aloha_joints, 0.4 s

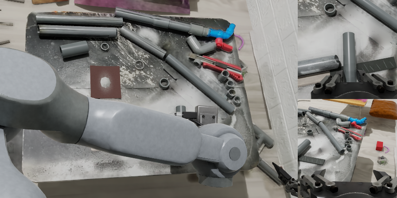R joints -111 79 72 137 15 -35 -42, 295 -328 121, 78 22 -59, 27 -96 -1, 97. L joints -19 -79 80 -104 -144 -10 -69, 379 -104 21, 33 -12 -93, -11 -99 9, 26. Camera 156 193 863, 35 -24 -90, -10 -97 22
[-0.324, -1.375, 1.394, -1.813, -2.519, -0.175, -1.200, 0.27, -1.946, 1.377, 1.264, 2.393, 0.258, -0.607, -0.736, 1.00]

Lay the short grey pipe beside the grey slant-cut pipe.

[-0.346, -1.362, 1.374, -1.837, -2.541, -0.164, -1.218, 0.20, -1.946, 1.377, 1.264, 2.393, 0.258, -0.607, -0.736, 1.00]
